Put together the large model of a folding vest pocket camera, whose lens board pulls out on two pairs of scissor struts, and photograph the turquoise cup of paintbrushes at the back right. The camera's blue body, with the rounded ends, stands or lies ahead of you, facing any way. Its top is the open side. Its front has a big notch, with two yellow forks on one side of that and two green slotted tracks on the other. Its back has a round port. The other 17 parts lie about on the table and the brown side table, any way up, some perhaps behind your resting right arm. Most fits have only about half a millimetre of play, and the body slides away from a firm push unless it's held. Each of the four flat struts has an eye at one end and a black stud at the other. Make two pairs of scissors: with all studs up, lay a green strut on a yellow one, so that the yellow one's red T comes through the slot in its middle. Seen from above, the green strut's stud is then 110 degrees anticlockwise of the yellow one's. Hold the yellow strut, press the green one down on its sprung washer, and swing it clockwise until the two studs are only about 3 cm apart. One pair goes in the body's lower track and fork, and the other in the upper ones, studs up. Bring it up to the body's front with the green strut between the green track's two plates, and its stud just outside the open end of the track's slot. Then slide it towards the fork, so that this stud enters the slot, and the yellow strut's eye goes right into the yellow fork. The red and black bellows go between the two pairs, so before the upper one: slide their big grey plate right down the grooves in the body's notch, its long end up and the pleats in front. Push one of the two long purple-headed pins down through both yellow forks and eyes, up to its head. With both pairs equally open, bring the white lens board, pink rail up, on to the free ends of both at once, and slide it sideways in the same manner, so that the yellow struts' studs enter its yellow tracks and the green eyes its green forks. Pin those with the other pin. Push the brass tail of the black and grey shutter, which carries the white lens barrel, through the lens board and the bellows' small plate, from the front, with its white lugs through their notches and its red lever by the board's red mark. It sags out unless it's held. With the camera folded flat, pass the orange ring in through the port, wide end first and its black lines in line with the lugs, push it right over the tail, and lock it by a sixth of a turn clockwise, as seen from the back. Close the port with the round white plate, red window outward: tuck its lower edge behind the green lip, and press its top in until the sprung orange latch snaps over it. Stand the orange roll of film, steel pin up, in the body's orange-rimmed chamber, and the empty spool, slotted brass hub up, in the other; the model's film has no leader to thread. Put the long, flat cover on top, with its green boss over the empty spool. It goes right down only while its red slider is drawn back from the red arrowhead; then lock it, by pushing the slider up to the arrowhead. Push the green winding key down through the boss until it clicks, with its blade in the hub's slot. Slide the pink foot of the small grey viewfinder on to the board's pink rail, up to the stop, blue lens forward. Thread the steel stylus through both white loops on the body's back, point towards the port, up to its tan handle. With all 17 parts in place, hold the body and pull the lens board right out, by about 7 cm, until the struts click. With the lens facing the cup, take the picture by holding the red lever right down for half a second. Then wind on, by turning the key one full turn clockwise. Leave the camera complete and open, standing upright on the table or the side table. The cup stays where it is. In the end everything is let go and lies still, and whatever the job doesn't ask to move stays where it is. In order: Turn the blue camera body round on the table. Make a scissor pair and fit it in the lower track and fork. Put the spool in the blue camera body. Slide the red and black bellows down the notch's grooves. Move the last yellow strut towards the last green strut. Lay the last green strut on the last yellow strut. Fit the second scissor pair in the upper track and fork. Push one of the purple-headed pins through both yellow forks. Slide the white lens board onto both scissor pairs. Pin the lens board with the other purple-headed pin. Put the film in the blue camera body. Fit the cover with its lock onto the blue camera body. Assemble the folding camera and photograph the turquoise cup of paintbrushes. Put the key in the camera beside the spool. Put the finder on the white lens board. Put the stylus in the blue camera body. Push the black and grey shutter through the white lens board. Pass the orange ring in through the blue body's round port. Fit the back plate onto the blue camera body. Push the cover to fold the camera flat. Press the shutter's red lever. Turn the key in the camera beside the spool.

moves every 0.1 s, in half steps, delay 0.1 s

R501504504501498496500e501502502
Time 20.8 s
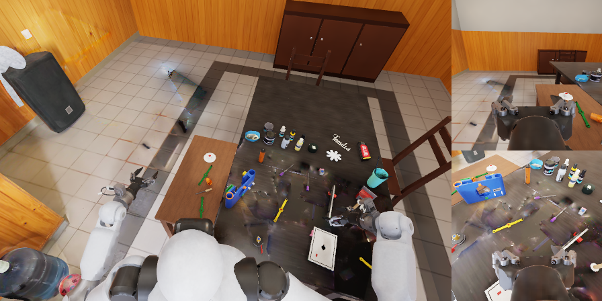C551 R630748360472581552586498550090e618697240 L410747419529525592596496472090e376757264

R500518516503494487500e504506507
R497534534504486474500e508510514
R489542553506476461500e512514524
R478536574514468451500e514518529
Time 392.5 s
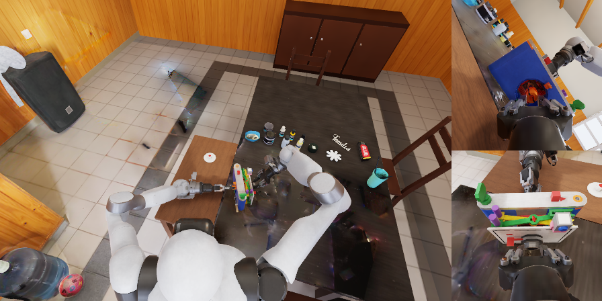C551 R549780412449586494488499599036e599670340 L524778409600505504506414450024e394727351

L515500502
L513500503
L513502503
L515500502
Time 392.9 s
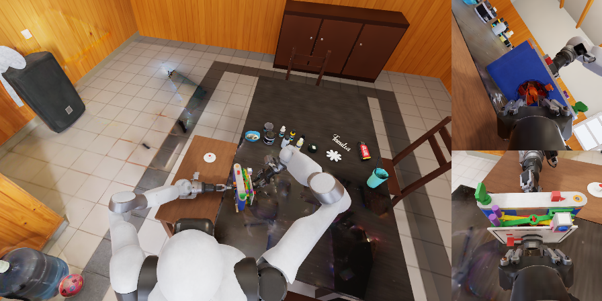C551 R549780412449586494488499599036e599670340 L527779409600505504506414450024e396728352

L513500503
L513500503
L515500502
L515500500
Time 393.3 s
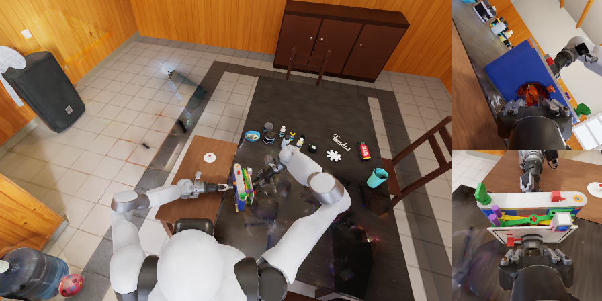C551 R549780412449586494488499599036e599670340 L530779410600505504506414450024e398728353

L515500500
L515500502
L515500502
L513500503
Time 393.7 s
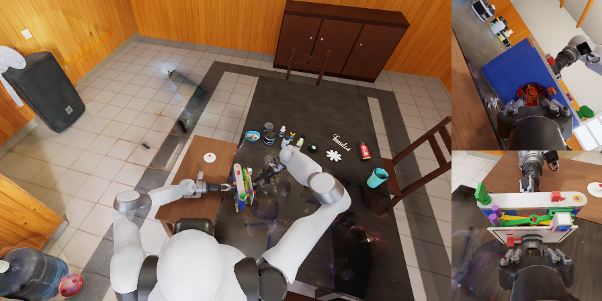C551 R549780412449586494488499599036e599670340 L533778410600505504506414450024e400729353

L511502503
L513500503
L515500502
L515500502
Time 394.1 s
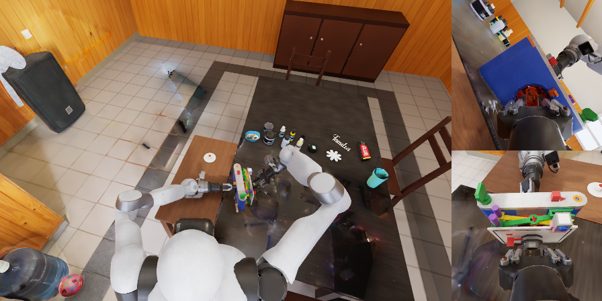C551 R549780412449586494488499599036e599670340 L535779410600505504506414450024e402730354

L515500502
L515500502
L513500501
L506500500
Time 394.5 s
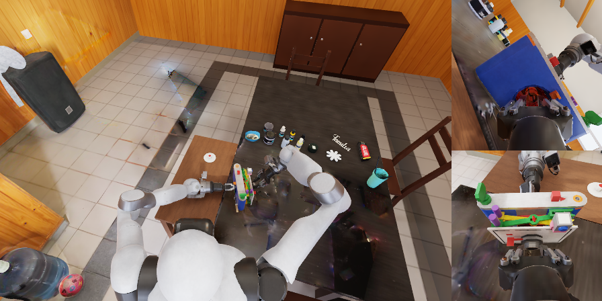C551 R549780412449586494488499599036e599670340 L538779410600505504506414450024e404730355

L504498501
L504498501
L500500500
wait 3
L500500500513500503490
L500500500528500503490
L500500500532500504490
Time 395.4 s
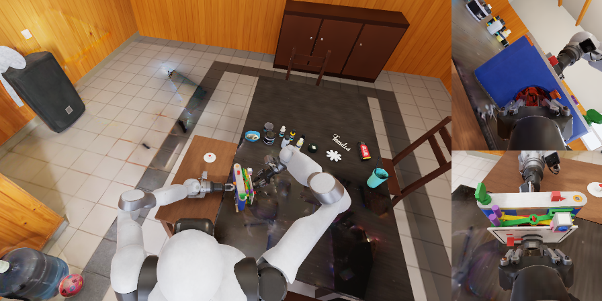C551 R549780412449586494487499599036e599670341 L538779411600505504506417444024e404730355

L500500500532500504490
L500500500532500504490
L500502500532500504490
L500502500533500506490
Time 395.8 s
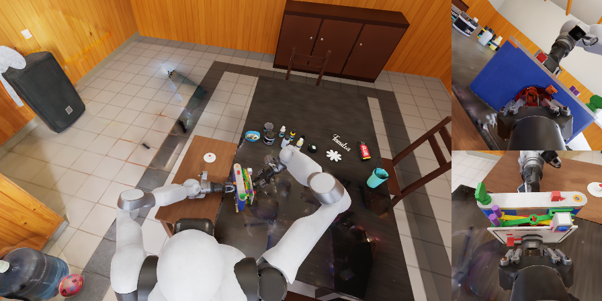C551 R549780412449586494487499599036e599670341 L538779411600506505508433426024e403729355

L500502500533500506490
L500502500532500504490
L500502500532500504490
L500502500531500506490
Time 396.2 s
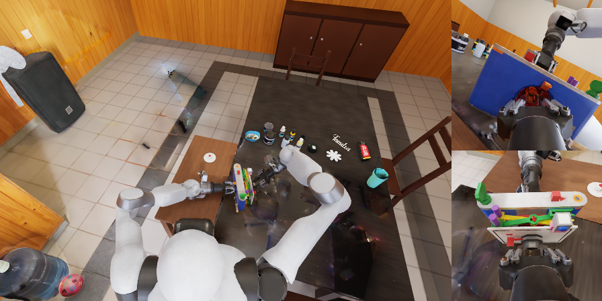C551 R549780412449586494487499599036e599670341 L538779411599507507510453412024e403727356

L500502500531500506490
L500502500532500504490
L499502498532500504490
L499502498530500504490
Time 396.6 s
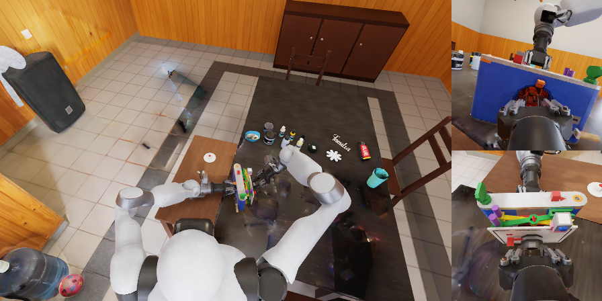C551 R549780412449586494487499599036e599670341 L538779411599508509511475404024e402725356

L500502500532500504490
L500502500532500504490
L500502500531500506490
L500502500518500504490
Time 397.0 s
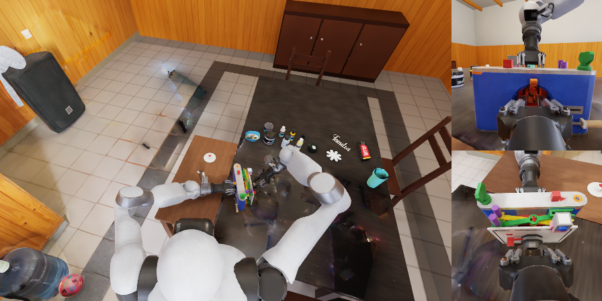C551 R549780412449586494487499599036e599670341 L538779411599509511511498401024e402724357

Le497504497
hold
hold
hold
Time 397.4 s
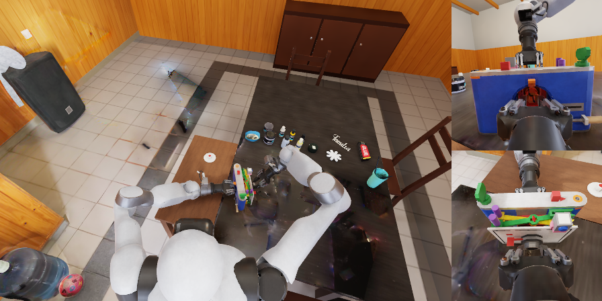C551 R549780412449586494487499599036e599670341 L538779411599509512511503401024e402724356

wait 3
L500502500500500500514
L500500500500500500506
hold
hold
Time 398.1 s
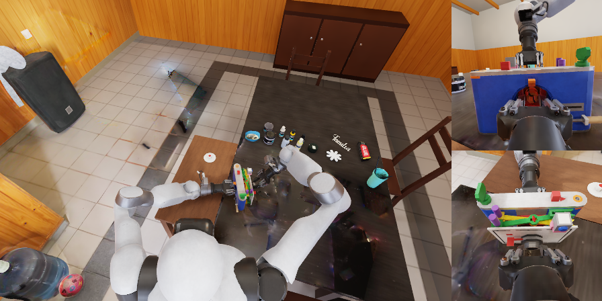C551 R549780412449586494487499599036e599670341 L538779411599508512511503401031e401724356

L470500497
L440500493
L433500495e447504471
L435500490e448506468
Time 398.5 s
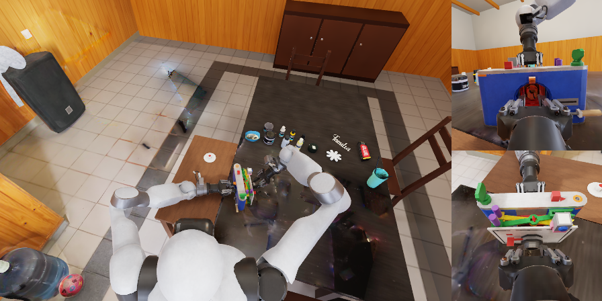C551 R549780412449586494487499599036e599670341 L529779410599509512511504401030e395723353

L439496489
L440496493
L467498494
L474496495
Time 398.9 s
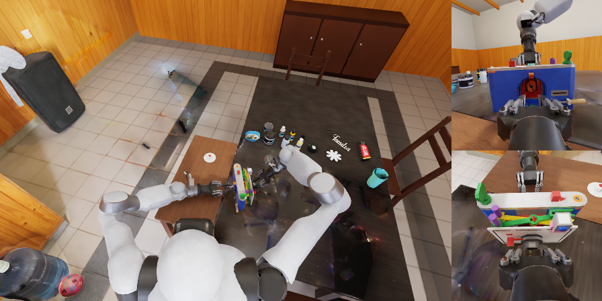C551 R549780412449586494487499599036e599670341 L519779409599509512512503401030e388723349

L471496493e475510478
L466496497e475512476
L475496498
L482498496
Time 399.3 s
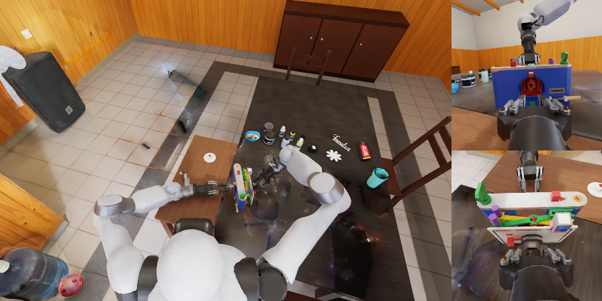C551 R549780412449586494487499599036e599670341 L514779408599509512512503401030e384724345

L484498496
L484498496
L484498496e488510485
L484496496e487512483
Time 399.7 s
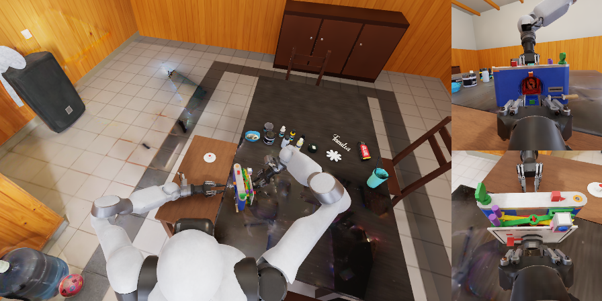C551 R549780412449586494487499599036e599670341 L511778408599509512511503401030e382724344

L489498497
L496498499
hold
hold
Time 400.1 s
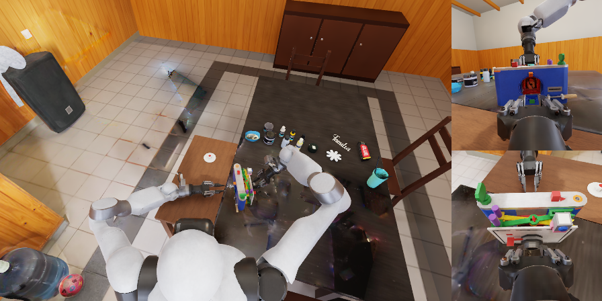C551 R549780412449586494487499599036e599670341 L509778408599509512511503401030e381725342

hold
L501500510498496501500e501498502
L502498545493486504500e506494507
L503496588487474507500e512488515
L502492626484462510500e519482526
L490496651479452514500e525476531
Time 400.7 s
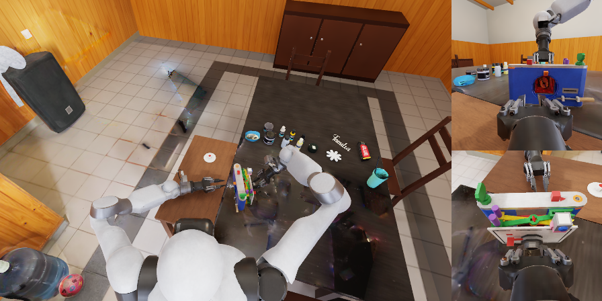C551 R549780412449586494487499599036e599670341 L509779420596514525526496403030e382723344

L477504657476448519500e530470534
L463514650473448524500e532466535
L450518633472448528500e534462536
L440518609475452531500e534460534
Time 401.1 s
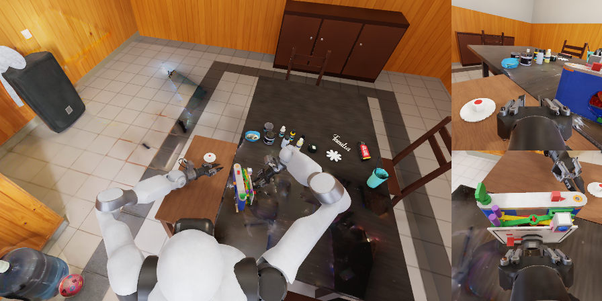C551 R549780412449586494487499599036e599670341 L503782452576535554561486422030e388718350

L437514581476458535500e533458531
L432512557476464535500e532460527
L439502537481470532500e529462523
L446494524487476528500e524468519
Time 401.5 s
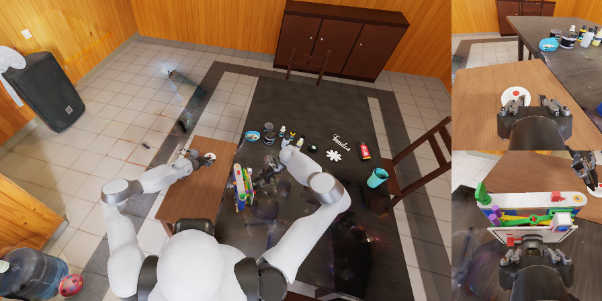C551 R549780412449586494487499599036e599670341 L487786468543564564586494449030e395710357

L461494510489486521500e518476514
L477494506493492512500e510484508
L489496505497496505500e505492503
hold
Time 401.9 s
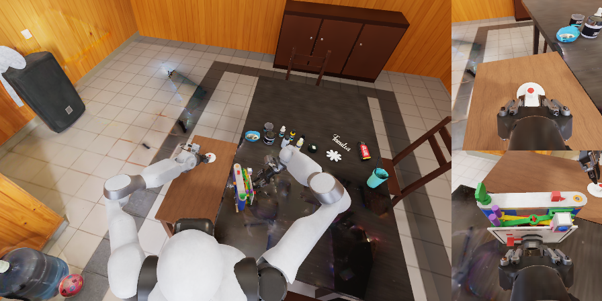C551 R549780412449586494487499599036e599670341 L482786469531571563589500455030e398706359

hold
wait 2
L502508508500500500507
L506516515500500500507
L503514512501500502505
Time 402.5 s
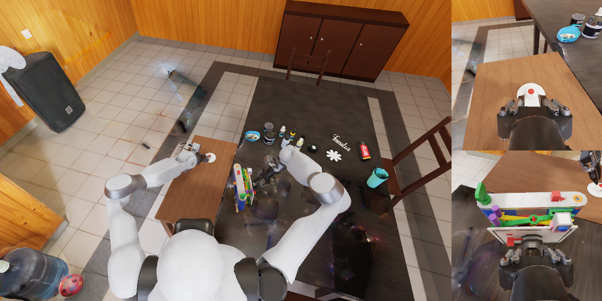C551 R549780412449586494487499599036e599670341 L483787470531572562589500455035e399706359

L501514510
L503514512e517488508
L505516511e519486509
L501512512
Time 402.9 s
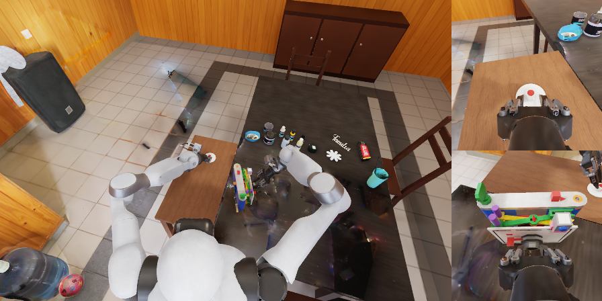C551 R549780412449586494487499599036e599670341 L484789472531572562589500455036e402706361

L501508512
L503510510
L504512507
L501508504
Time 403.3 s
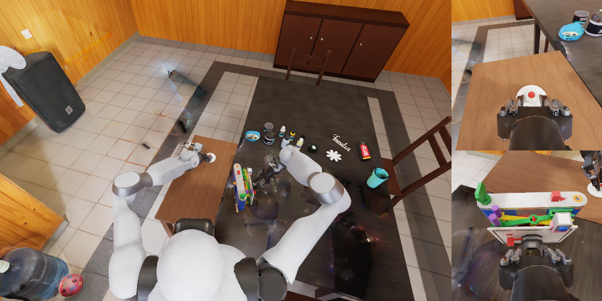C551 R549780412449586494487499599036e599670341 L484791474531572562590501455036e405706362

L501504502
hold
Le501492502
Le501492502
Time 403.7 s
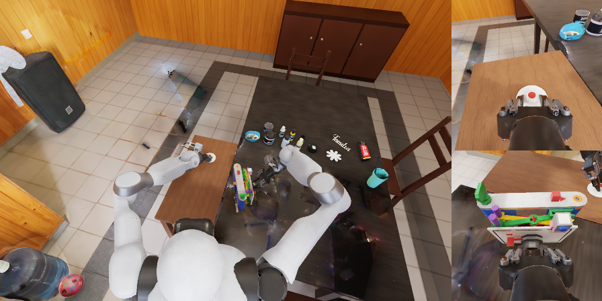C551 R549780412449586494487499599036e599670341 L484791474531572562590501456036e406706362

hold
hold
L501498502501500498463
L501500502501500498463
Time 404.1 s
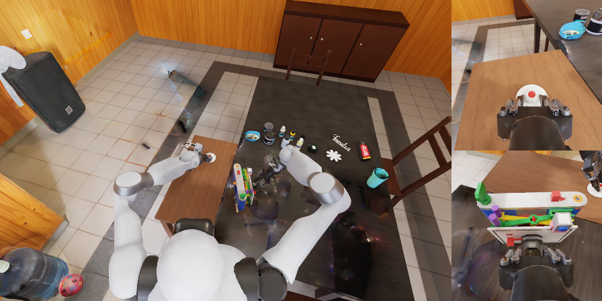C551 R549780412449586494487499599036e599670341 L484791474531572563589501455031e406705362

L498502499500500500474
L499502498500500500475
L499502498500500500475
hold
L500466500
L500430500
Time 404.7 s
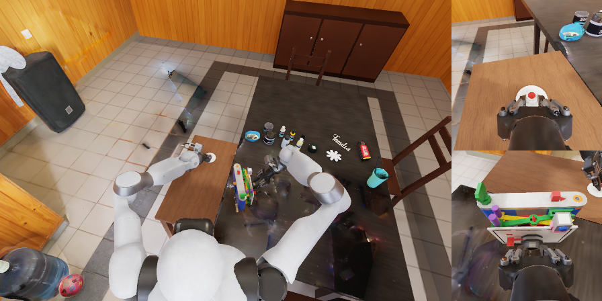C551 R549780412449586494487499599036e599670341 L484791474531572563589500455025e405705362

L502436506
L505468505
hold
hold
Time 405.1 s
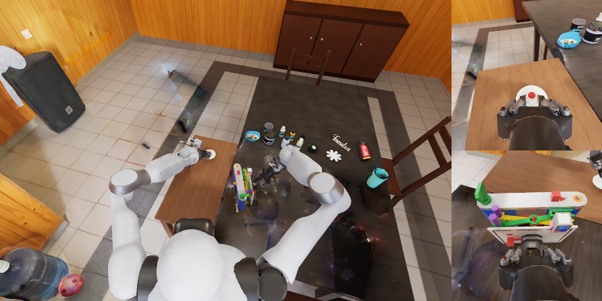C551 R549780412449586494487499599036e599670341 L484782475531571563589500455025e404701362

hold
L511504493499500496490e498508499
L535510474496496485490e492528494
L565518448490492472490e484552488
L587516423485488460490e478576479
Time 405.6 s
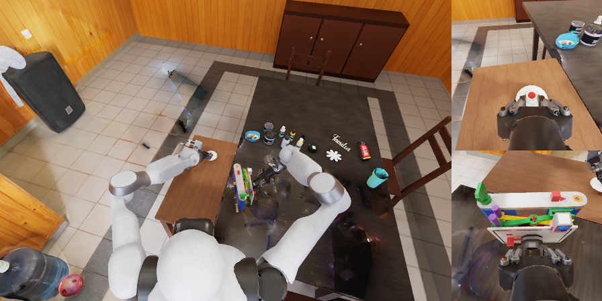C551 R549780412449586494487499599036e599670341 L488784471534570562590493458025e402705361

L592504410483484453490e471592468
L581488406480478447490e466600457
L557472410477472446490e465602447
L528458418477470450490e465598439
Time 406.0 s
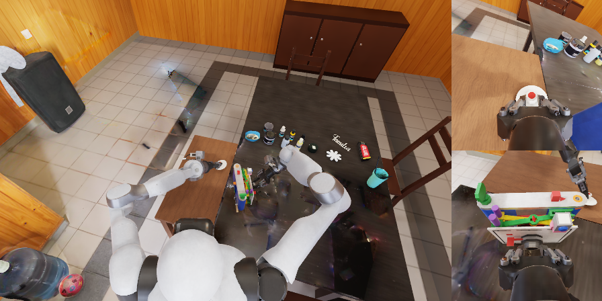C551 R549780412449586494487499599036e599670341 L503785454547565560588459474025e396722354

L501454427476470455490e466588433
L484452438479472460490e468574434
L472458449482476470490e474560441
L473468460486482479490e481544453
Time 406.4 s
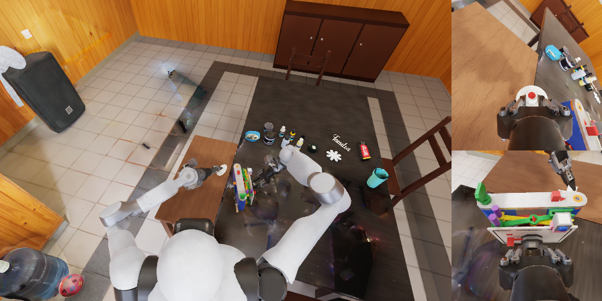C551 R549780412449586494487499599036e599670341 L502777440553560560575434501025e390738342

L482476478493488487490e488526470
L494490491498496494490e494510487
L500494500
hold
